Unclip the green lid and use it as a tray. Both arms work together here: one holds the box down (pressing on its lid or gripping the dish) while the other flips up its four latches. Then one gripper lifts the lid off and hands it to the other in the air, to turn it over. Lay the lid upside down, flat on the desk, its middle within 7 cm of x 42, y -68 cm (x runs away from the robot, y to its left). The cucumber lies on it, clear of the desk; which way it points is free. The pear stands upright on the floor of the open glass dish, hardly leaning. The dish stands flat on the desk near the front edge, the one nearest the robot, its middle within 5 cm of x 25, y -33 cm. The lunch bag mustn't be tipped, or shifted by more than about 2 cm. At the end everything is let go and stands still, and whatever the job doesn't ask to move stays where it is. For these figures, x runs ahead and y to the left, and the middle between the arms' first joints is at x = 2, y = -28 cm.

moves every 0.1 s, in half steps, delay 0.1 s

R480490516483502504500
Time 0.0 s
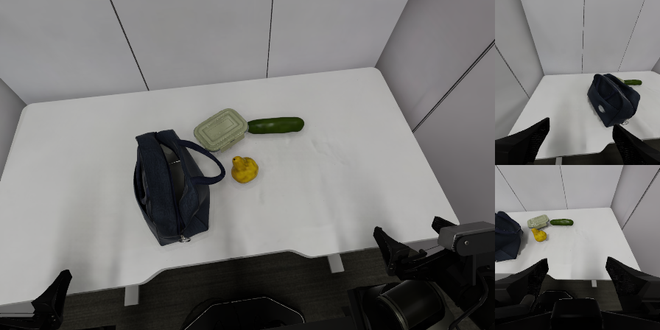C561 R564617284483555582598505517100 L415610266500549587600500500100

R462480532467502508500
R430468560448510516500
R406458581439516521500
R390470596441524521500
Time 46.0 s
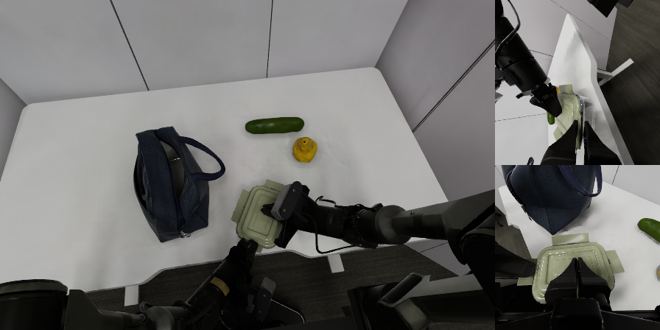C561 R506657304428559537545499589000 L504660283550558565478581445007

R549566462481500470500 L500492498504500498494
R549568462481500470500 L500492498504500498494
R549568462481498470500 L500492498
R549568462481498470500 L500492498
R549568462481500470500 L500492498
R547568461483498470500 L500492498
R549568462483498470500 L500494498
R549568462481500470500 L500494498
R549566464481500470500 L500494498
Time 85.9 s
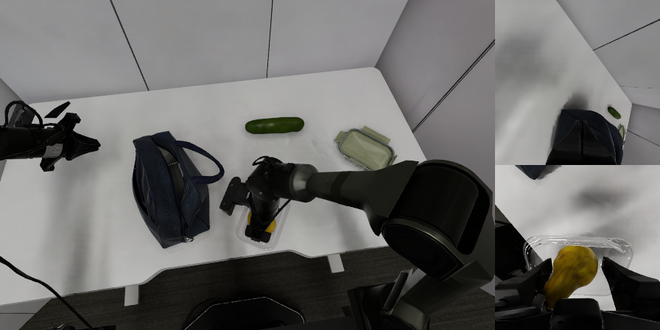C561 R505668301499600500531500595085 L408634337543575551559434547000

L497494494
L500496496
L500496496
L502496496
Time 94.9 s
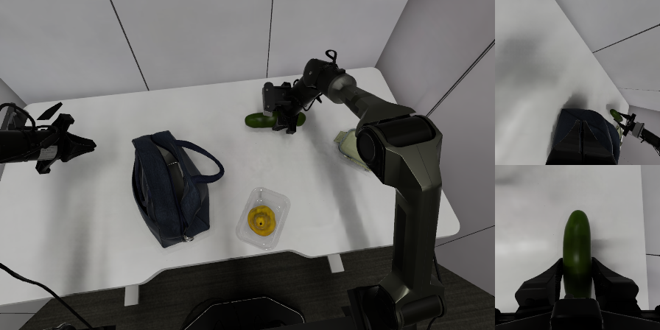C561 R515661373462591516495480598044 L407633336543573553557433547000

R505490489
R505498491
R505496493
R505494495
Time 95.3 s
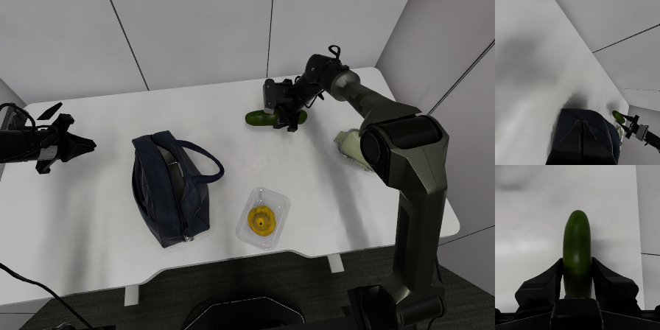C561 R516659372462591516495480598044 L407633336543573553557433547000

R505494495
R505494495
R505494495
R503496494
R502498496
hold
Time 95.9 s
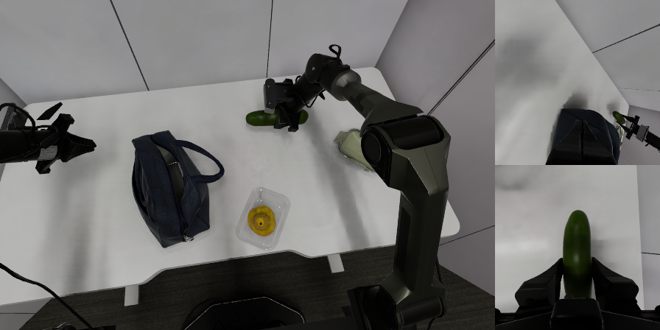C561 R516658371463591516495481598044 L407633337543573553557433547000

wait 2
R525492495500506500500
R551486492500514500500
R594480487500526500500
R628476487502536500500
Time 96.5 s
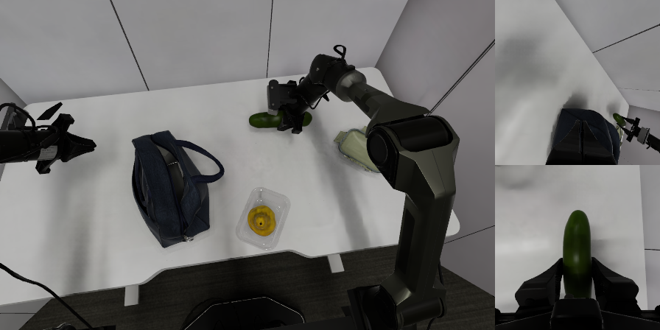C561 R520657369464592515497483598044 L407633337543573553557433547000

R645476485504544502500
R647480483506546503500
R646488479506548503500
R642494477506548503500
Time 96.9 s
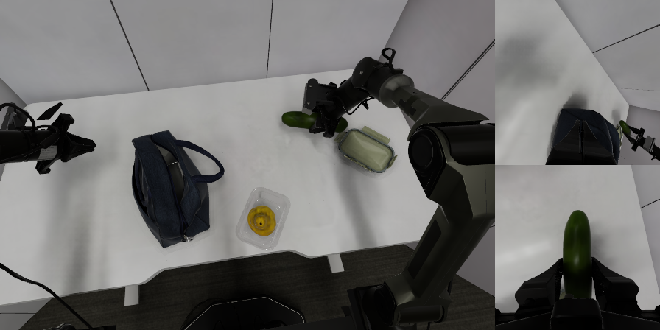C561 R543654364468592523519483597044 L407633337543573553557433547000

R642500473504550500500
R643506469504550500500
R635520468504548500500
R627532469504546500500
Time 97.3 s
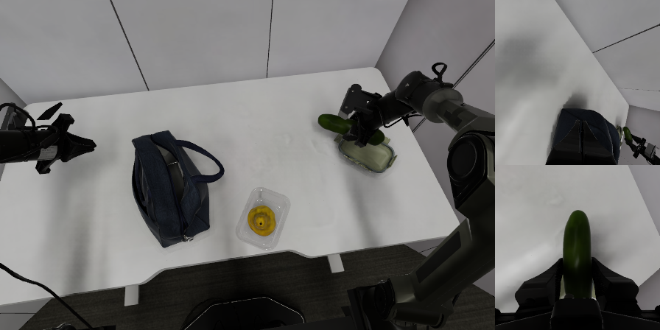C561 R567654358476592530544482588044 L407633337543573553557433547000

R581546481504530500500
R543556495504516500500
R515550506504506500500
R505548507
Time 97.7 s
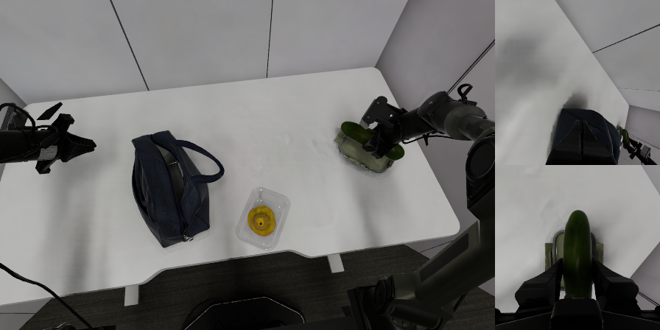C561 R579660355481592535558482580044 L407633337543573553557433547000

R505540505
R505536505
R505528505
R506520503
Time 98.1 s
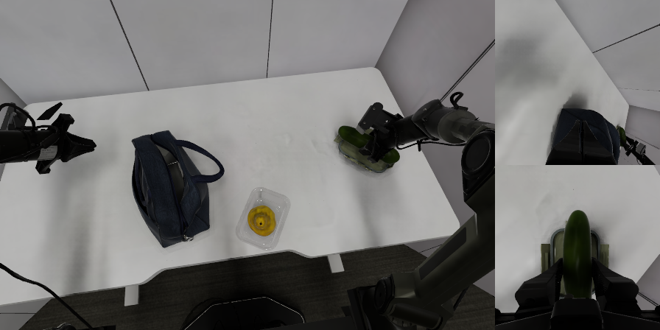C561 R579665355481592535558481579044 L407633337543573553557433547000

R506514503500502500520
R506512503500502500520
R506512503500502500512
R506512503
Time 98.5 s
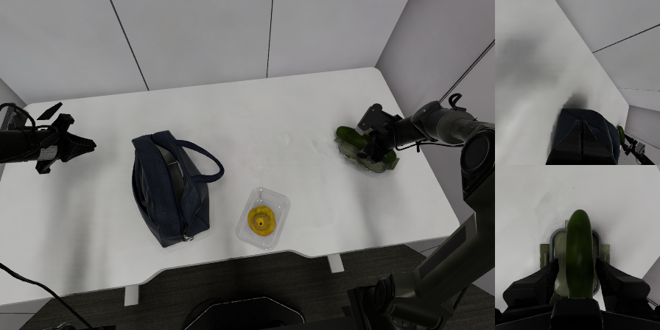C561 R579666355481591536558481579062 L407633337543573553557433547000

R506512503
R504512502
R504510500
R504506500
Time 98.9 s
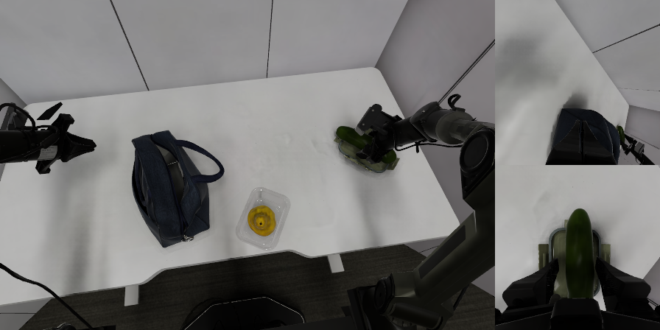C561 R579667355481591536558481579062 L407633337543573553557433547000

R502504498
R502504498
R502506498
R502504500
R502504500
R502504500
R502504498
R502504498
R502504500
R502504500
R502504500
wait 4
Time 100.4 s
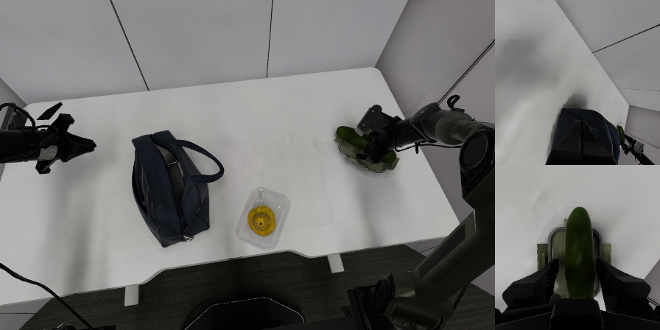C561 R579668355481591536559481579062 L407633337543573553557433547000

hold
R503486494
R505472489
R507450479
R508430469
R502420448
R496416431
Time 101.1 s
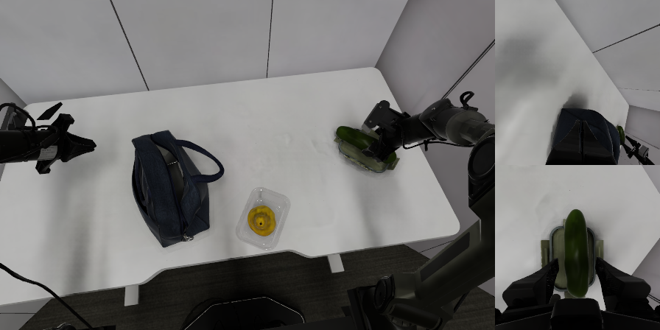C561 R581660353482591538559479578062 L407633337543573553557433547000

R490430428
R489442436
R493466457
R495484475
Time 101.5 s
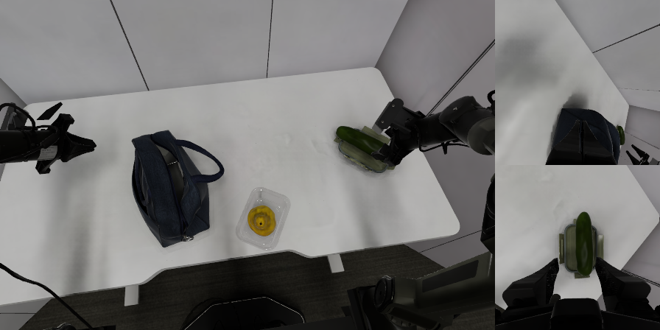C561 R580649344481591538558479579062 L407633337543573553557433547000

R498494486
R497496490
R497496490
R499494490
R499494492
R499494492
R499494492
R499494492
R499494492
R499494492
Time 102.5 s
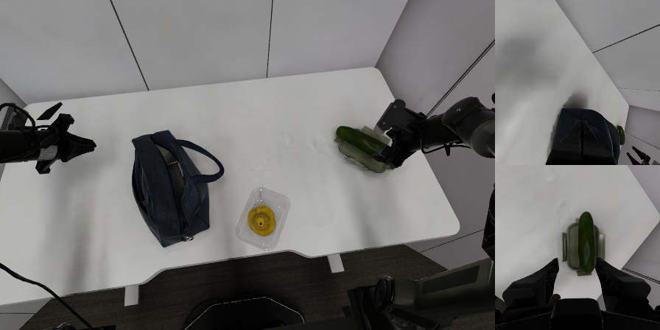C561 R580648343481591537559480579062 L407633337543573553557433547000

R499496494
R498498496
hold
hold
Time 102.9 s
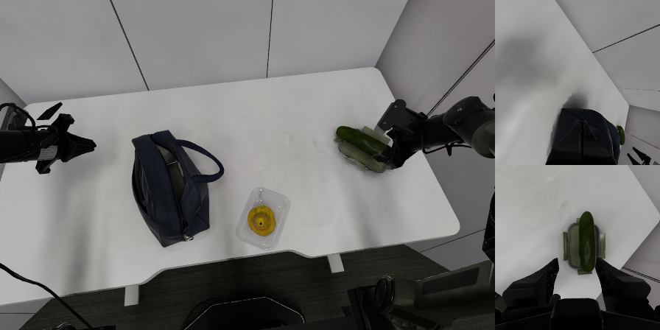C561 R580647342481591537558480579062 L407633337543573553557433547000

hold
hold
hold
hold
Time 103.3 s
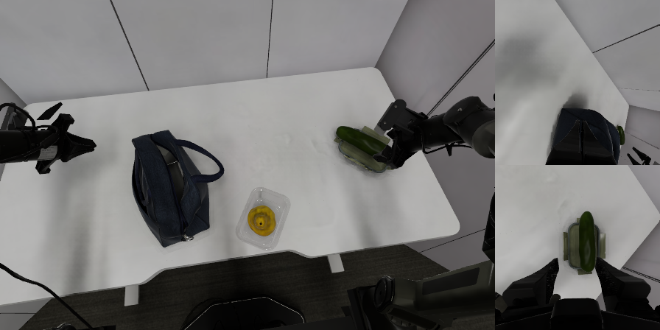C561 R580647342481591537558480579062 L407633337543573553557433547000

hold
hold
hold
hold
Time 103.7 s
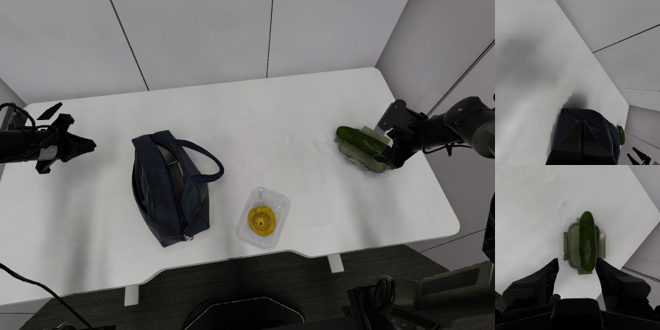C561 R580647342481591536558480579062 L407633337543573553557433547000

hold
hold
hold
hold
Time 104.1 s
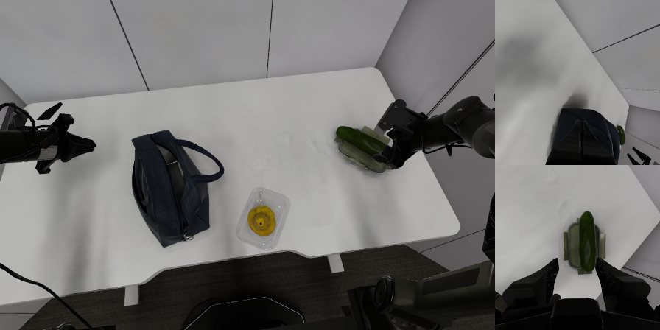C561 R580647342481591536558480579062 L407633337543573553557433547000

done
